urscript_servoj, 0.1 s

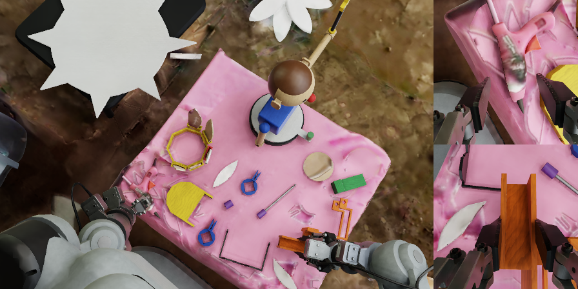R joints -18 33 -44 96 5 1 -62, 327 -131 96, -17 48 -86, 89 45 8, 32. L joints 119 -69 -21 -132 -79 -9 -56, 148 259 63, 35 14 -93, 90 -34 28, 46. Camera 158 -1 1275, 20 16 -97, 64 -77 0
servoj([-0.3176, 0.5836, -0.7660, 1.6761, 0.0860, 0.0198, -1.0878]) # right
rq_move(173) # right
servoj([2.0729, -1.2017, -0.3747, -2.3081, -1.3875, -0.1602, -0.9800]) # left
rq_move(139) # left

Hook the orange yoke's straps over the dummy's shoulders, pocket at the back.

servoj([-0.3240, 0.5810, -0.7459, 1.6894, 0.0856, 0.0185, -1.1005]) # right
rq_move(255) # right
rq_move(138) # left
